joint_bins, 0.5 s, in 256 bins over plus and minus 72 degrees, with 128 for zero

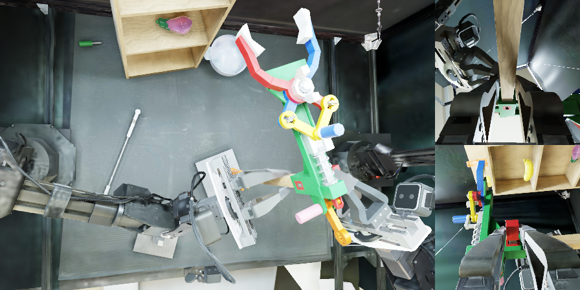R joints 36 -6 -3 91 -92 -6, -24 -69 486, 81 59 -3, -4 1 -100, 14. L joints -18 1 24 -38 -68 39, -33 -24 427, 32 -80 51, 94 35 -2, 16. Camera -4 200 850, 6 -26 -96, -1 -97 26

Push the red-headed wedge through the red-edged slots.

127 131 124 128 130 127 0 128 128 128 128 128 128 19
